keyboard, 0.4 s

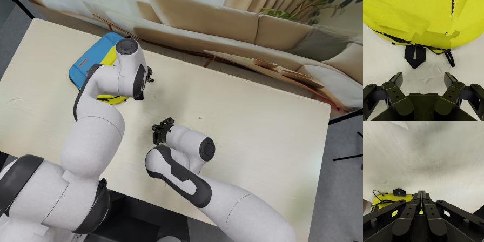R -108 894 189, -57 74 36, -53 0 -85, 1. L -177 920 382, -3 100 0, 55 2 84, 78. Camera 1003, 0 97 24, 100 0 0

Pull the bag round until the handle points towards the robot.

R> x1 L> a9 f3 s8 e3 x1
